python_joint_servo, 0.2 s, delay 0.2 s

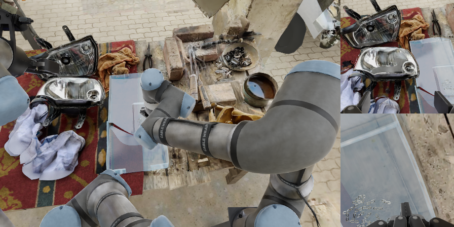R joints -36 -111 -111 -48 89 69, 431 56 37, 2 -1 -100, -25 -97 1, 2. L joints -45 -54 -110 -85 70 42, 377 363 429, 49 0 -87, -2 -100 -1, 88. Camera -38 17 923, 50 -2 -87, -1 -100 2
right.servo_j([-0.621, -1.940, -1.938, -0.834, 1.549, 1.201])
right.gripper.move(0.002)
left.servo_j([-0.790, -0.935, -1.915, -1.483, 1.222, 0.733])
left.gripper.move(0.088)

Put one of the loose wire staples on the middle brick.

right.servo_j([-0.622, -1.910, -1.923, -0.877, 1.549, 1.200])
right.gripper.move(0.000)
